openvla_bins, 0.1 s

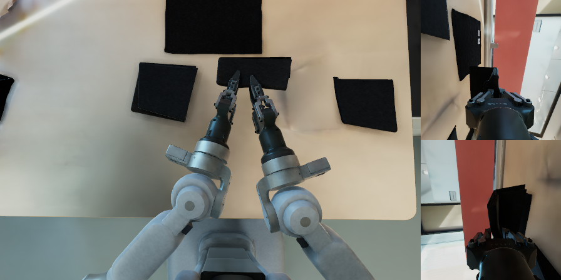R 96 -130 623, -23 -91 34, 6 33 94, 28. L 62 -150 637, 30 -90 30, -6 -34 -94, 13. Camera 826, -3 -12 -99

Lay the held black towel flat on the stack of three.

128 128 128 128 128 128 72 128 128 128 128 128 128 0
